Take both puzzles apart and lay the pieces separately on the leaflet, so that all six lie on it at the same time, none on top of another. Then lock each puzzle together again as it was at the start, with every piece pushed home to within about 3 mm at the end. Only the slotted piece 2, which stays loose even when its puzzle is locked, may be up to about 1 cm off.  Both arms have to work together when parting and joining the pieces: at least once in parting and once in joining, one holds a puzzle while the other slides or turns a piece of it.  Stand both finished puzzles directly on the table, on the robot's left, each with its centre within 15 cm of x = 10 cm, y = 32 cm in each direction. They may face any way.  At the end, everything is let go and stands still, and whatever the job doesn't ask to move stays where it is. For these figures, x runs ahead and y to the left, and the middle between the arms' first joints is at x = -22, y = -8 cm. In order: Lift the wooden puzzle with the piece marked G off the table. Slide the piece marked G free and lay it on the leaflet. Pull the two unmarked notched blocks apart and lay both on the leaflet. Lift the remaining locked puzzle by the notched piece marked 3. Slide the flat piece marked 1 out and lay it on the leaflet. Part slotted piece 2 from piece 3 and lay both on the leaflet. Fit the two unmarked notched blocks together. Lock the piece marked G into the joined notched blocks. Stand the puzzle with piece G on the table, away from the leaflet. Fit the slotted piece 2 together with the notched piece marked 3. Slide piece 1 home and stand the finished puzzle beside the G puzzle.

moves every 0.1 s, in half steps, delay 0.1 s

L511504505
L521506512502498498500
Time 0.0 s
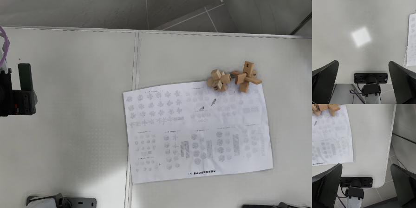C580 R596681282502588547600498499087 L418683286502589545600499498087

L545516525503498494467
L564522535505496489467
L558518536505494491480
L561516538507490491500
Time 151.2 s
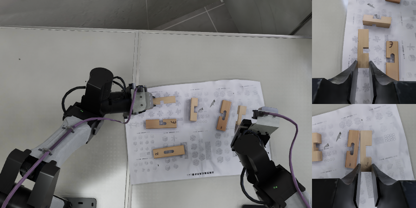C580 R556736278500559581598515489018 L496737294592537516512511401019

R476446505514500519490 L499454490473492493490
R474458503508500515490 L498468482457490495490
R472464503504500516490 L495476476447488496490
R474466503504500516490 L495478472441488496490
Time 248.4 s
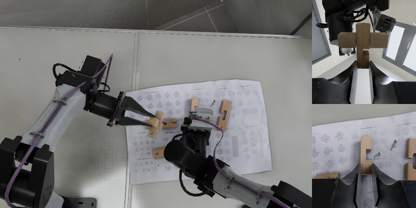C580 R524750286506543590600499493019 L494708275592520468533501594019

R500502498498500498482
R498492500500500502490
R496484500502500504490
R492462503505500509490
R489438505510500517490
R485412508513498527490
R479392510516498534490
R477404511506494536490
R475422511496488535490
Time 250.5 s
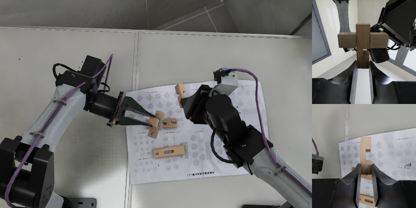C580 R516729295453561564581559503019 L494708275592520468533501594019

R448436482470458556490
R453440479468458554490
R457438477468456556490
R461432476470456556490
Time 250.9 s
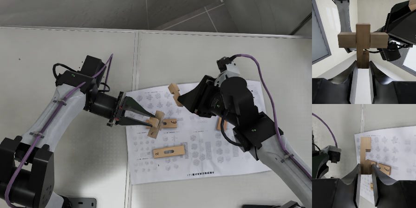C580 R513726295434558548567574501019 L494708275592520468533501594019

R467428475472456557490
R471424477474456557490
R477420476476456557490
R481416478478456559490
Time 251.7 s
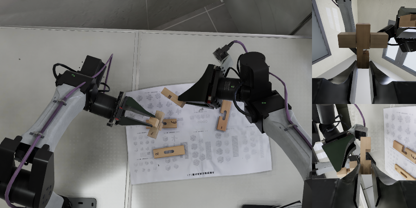C580 R511719293408536515535593489019 L494708275592520468533501594019

R479440474503476528490
R481452474504480522490
R481464472502482518490
R476468468502484516490
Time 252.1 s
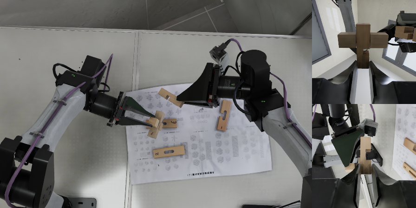C580 R510716293406530513529595490019 L494708275592520468533501594019

R478472466502482514490
R480476464501484512490
R482476468503484512490
R485476470503484512490
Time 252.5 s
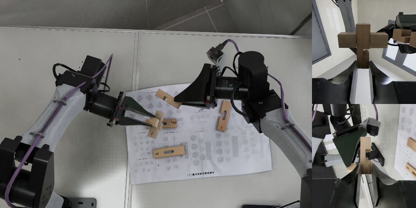C580 R508716292405529512528595489019 L494708275592520468533501594019

R487474473503486512490
R489474475503486512490
R489476475503486512490
R489476475503486510490
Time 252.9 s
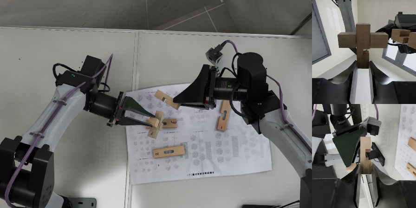C580 R508715292405529512527596490019 L494708275592520468533501594019

R489476475503486510490
R489476473503486510490
R491476473503486510490
R491476475503486510490
R491476475503486510490
R491476475503486510490
R491476475503486510490
R491476475503486510490
R491476475503486510490
R494480481503488508490
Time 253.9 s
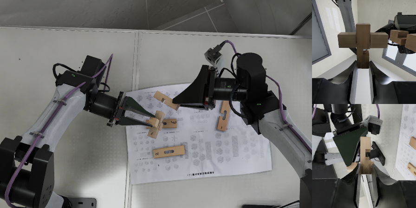C580 R507715290404527509526596491019 L494708275592520468533501594019

R496484486503492506490
R499486490502496504490
R499486492
R499488492
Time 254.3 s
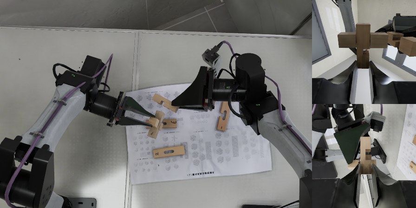C580 R507714289404526507525596491019 L494708275592520468533501594019

R499486494
R499486494
R499486494
R499486494
R499486494
R499486494
R499488494
R500488496
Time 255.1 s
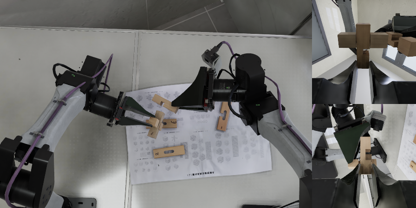C580 R507714289403525506525597491019 L494708275592520468533501594019

R500490498
R500494498
R500496500
R500496500
R502496500
R502496500
R502496500
R502496500
R502496500
R502496500
hold
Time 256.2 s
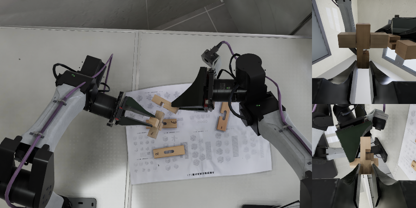C580 R506713288403524506524597493019 L494708275592520468533501594019

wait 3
R500502500
R498502500
R498500496
R495498494498500502490
R493498491
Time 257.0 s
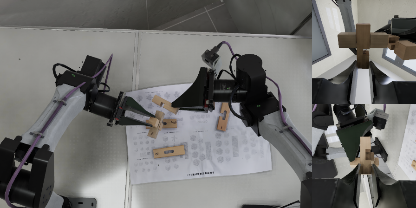C580 R507713288403524506524597492019 L494708275592520468533501594019

R489496489500502504490
R489494489
R489492491
R492492499
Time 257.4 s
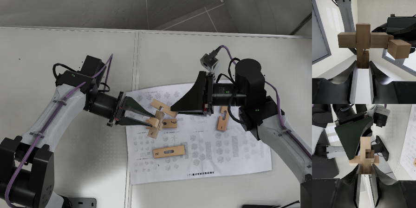C580 R506712286403523506522597491019 L494708275592520468533501594019

R492494501
R492498503
R494500505
R494500505
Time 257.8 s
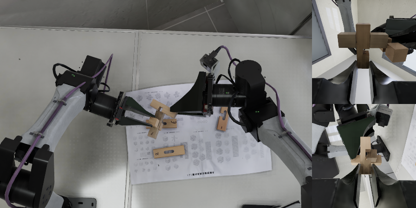C580 R505712285403522506522597492019 L494708275592520468533501594019

R494500505
R494500505
R496500504
R496502502
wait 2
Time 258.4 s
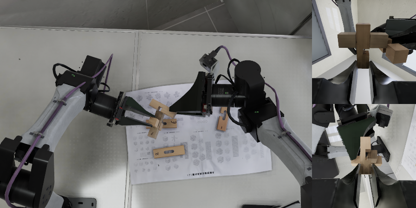C580 R505712285403522506522597492019 L494708275592520468533501594019

hold
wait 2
R498502502
R498502502
R496502502
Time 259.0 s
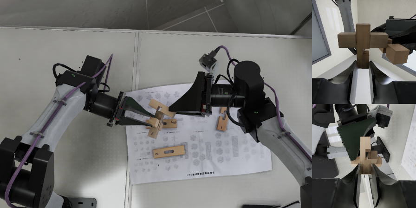C580 R505712285403523507522597492019 L494708275592520468533501594019

R494504503500498500490
R492504503
R490504501498492500490
R490506501496486500490
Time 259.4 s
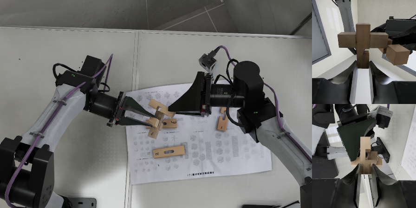C580 R504712285403523507522597493019 L494708275592520468533501594019

R490506497494480501490
R489508493492472501490
R493514489490472501490
R496518484488472499490
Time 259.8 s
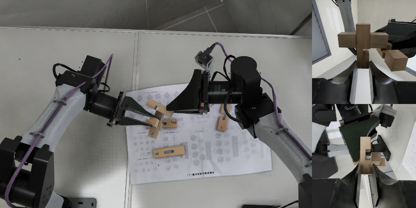C580 R503710286402522500522597495019 L494708275592520468533501594019

R498518484488474499490
R498516484490478501490
R499514488490482501490
R499514490490486501490
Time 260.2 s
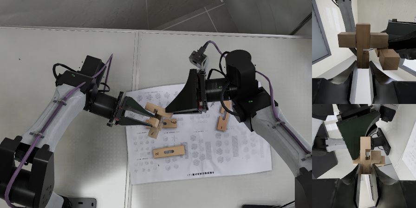C580 R502711284403522492522597494019 L494708275592520468533501594019

R500514496492488501490
R500512498492490501490
R500512500494492501490
R500512500494492499490
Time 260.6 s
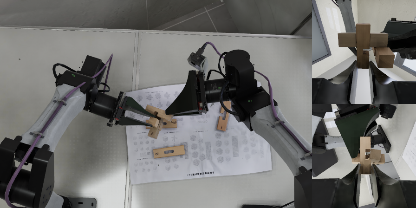C580 R502711283403521490522597494019 L494708275592520468533501594019

R498512500494492499490
R498510500492492501490
R498510502492494501490
R498512502492494501490
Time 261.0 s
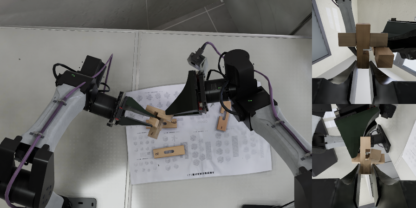C580 R502711283403522490522597494019 L494708275592520468533501594019

R498512502492494501490
R500512502492494501490
R500512502492494501490
R498512502492494501490
R498512502492494501490
R498512502492494501490
R498512502494494501490
R496512502494494501490
R494508505496494500490
R494504505
R494506505
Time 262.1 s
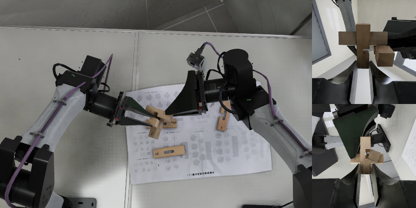C580 R502712283403521489522597494019 L494708275592521468533501594019

R496510502498496500490
R496512502
R498512500
R500514500
R500514500
R500514500
R502514498
R502512498
R502512498
R502512498
R502512498
R502512498
R502512498
R502512500
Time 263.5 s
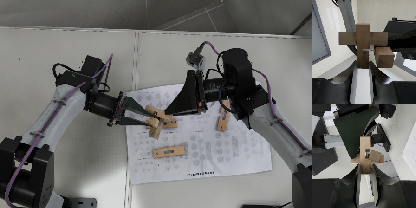C580 R502712283403521488522597494019 L494708275592521468533501594019

R502508500
R500506502
R500504502
R500504502
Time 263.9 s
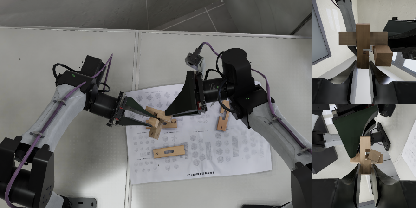C580 R502712283403520487521598494019 L494708275592521468533501594019

R500504502
R500504504
R500504502
R500504504
R500504504
R500504502
R500504504
R500504502
hold
R500500502
R500500502500500500490
R500498502
R500496500 L502498498
R500496500 L504498498
R500496500 L504498496500502500490
R500496500 L506500495
L506500495
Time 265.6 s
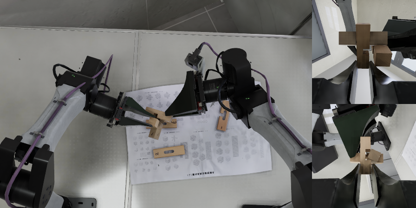C580 R502712283403520486521598494019 L494708275593520468532502595019

L506500495504504500490
R498496500 L505500493
L507500493
R498496500502500500490 L507500493
L507500493
L507500493
L507500493
L507500493
L507500493
L507500493
L507500493
R498496502 L505500493
